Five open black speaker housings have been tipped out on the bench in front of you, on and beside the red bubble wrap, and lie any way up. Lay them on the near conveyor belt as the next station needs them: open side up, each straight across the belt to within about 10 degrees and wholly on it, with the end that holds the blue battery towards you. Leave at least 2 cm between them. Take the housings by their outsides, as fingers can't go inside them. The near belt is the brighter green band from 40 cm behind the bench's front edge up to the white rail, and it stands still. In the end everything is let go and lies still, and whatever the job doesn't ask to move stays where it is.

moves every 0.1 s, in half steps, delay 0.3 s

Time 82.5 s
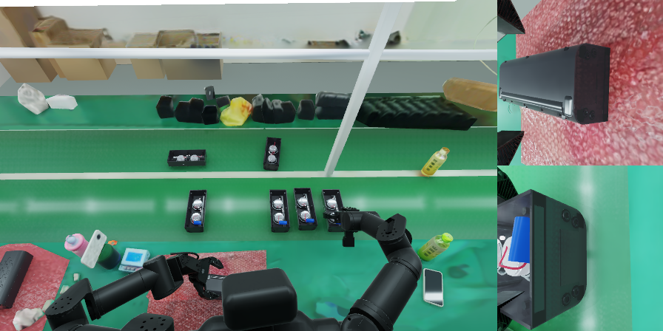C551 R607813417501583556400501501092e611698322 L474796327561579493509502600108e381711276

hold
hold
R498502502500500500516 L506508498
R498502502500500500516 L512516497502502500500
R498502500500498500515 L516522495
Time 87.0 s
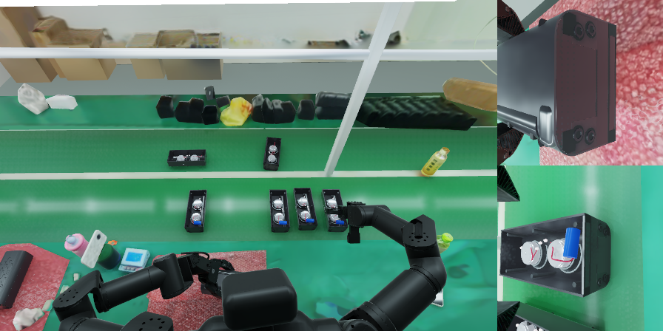C551 R607794413501582556400502500108e620686314 L484790325560580493510501599089e383712282

L502496502
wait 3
R482496489504498506500 L500492504498494496490
R465490478507498512500 L500486508498488492490
R449486468509498518500 L497484514497484488490
R440482465511498521500 L497484512495482486490
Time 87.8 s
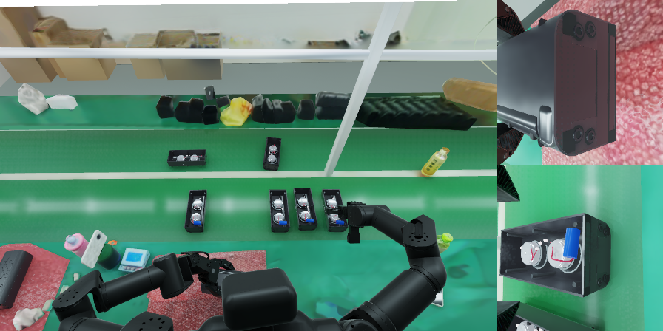C551 R606794413501582557400501499108e620686313 L485789326561579494510500600089e383712281

R447486472509498516500 L495488512497484488490
R447488470507498518500 L496488510495484488490
R442486465509498520500 L497486512493484486490
R438486461511498523500 L495484516493482486490
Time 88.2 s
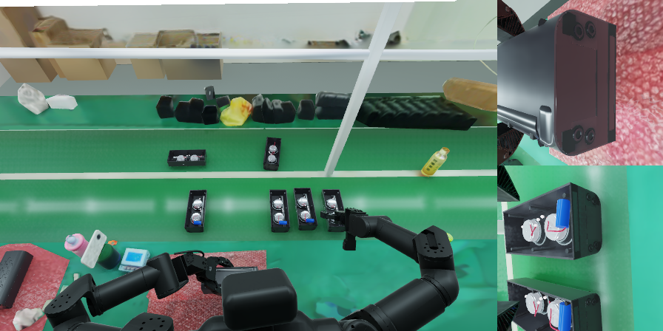C551 R596791407490578562401490498108e626687305 L485785328568573499499502600089e381710278

R459492472505498514500 L496490510496488492490
R459494472505498514500 L496490508496488490490
R447486468509498518500 L500484510493486486490
R436488457509498522500 L495486514491484484490
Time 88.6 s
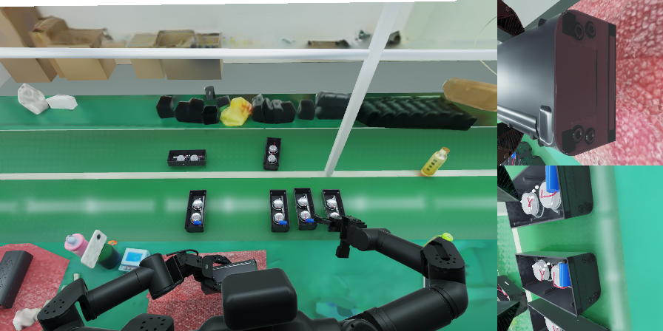C551 R585788401480571567403477495108e630688298 L484782331574567504488507599089e379708274

R459496470505498514500 L498492510494490490490
R459496470505498514500 L496492508494490490490
R447488468507498518500 L498484510493486486490
R438490455507496520500 L495484514491484484490
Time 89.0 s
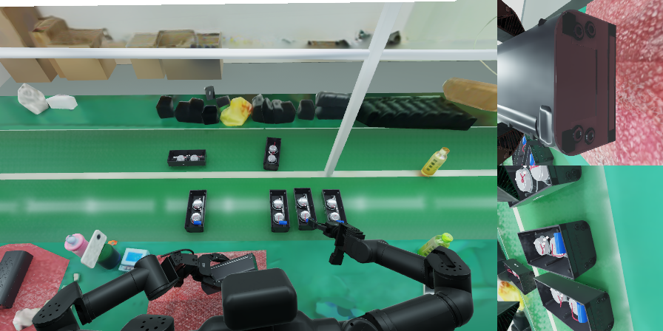C551 R575785395470564571407465492108e632690294 L484778333580559508481513597089e378706272

R459496470505498514500 L496492508492490490490
R459496468503498514500 L496492510493492488490
R448488466507498518500 L497484512491488484490
R436488457509496520500 L497484512491486482490
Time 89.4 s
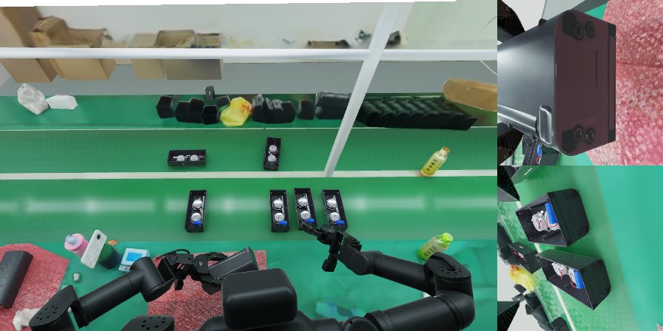C551 R565782390462556574411455488108e632691291 L484775335585552512474520594089e378705270

R457500468503496514500 L498492508494492490490
R455498468503496514500 L496492506492494490490
R447488468507498518500 L498484510489492483490
R434490455507494520500 L497482514489488481490
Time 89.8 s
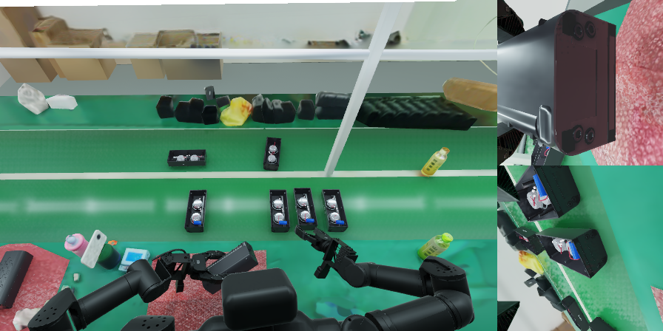C551 R556779383455546576418445484108e632694292 L484771337589543517469528591089e378705268

R455498468503496514500 L498492508493492488490
R457498468503496514500 L498492506493494488490
R446490463507496518500 L498486508489492481490
R434492455507496520500 L500484510489492479490
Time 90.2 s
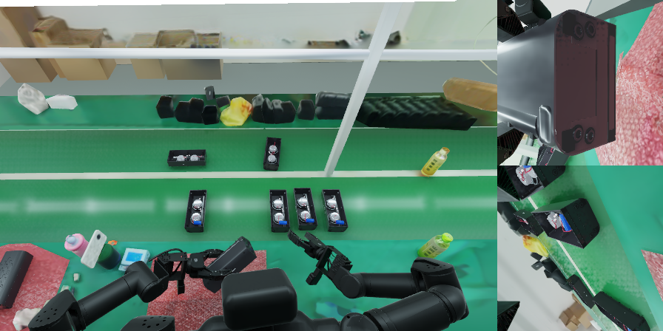C551 R546776378448536577425437479108e630697295 L484768340592534520467537587089e378706268

R455498468503496514500 L502492504493496488490
R456498466503496514500 L502492504491496488490
R447486468507496518500 L500486508489494481490
R434490457507494520500 L500484510487494479490
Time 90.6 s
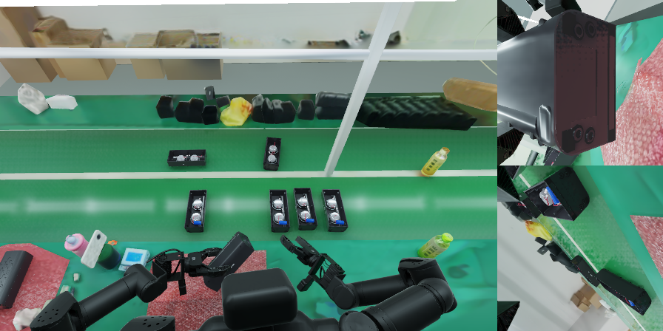C551 R536774371443525578434430474108e627702300 L483765342594525523468546583089e378707268

R459496472505496514500 L500492504491496488490
R457496470505496514500 L502490504493496486490
R449488468507496516500 L500486508489496479490
R434488457507494520500 L500486510487496479490
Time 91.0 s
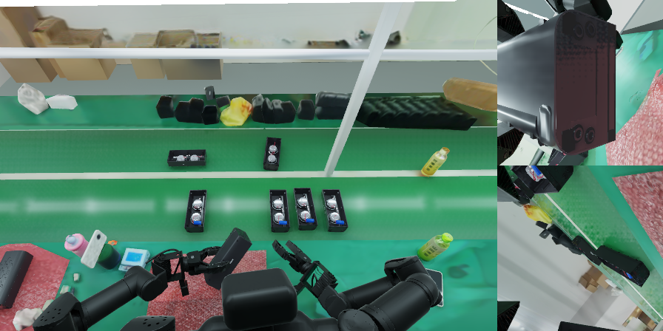C551 R526771365438514577444424468108e622710304 L483762344596516525470555578089e378708268

R457494472505496514500 L500492506491498488490
R457494470505496514500 L502490504493498486490
R449488468509496518500 L500484508489498481490
R434486457509494520500e461566482 L500484510487498477490
